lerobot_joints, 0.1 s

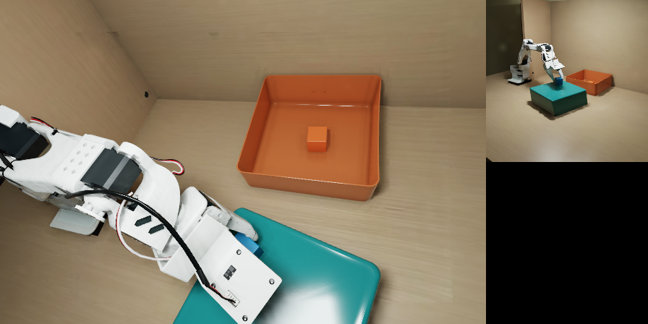R joints 9 25 -24 63 68, 304 -41 93, 44 -9 -89, -50 -85 -16, 30. Camera 403 -98 396, -33 46 -82, 94 25 -24
{"j1.pos": 8.6, "j2.pos": 25.3, "j3.pos": -23.6, "j4.pos": 62.8, "j5.pos": 68.2, "grip.pos": 26}

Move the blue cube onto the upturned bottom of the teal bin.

{"j1.pos": 9.9, "j2.pos": 24.0, "j3.pos": -21.8, "j4.pos": 61.6, "j5.pos": 68.2, "grip.pos": 43}
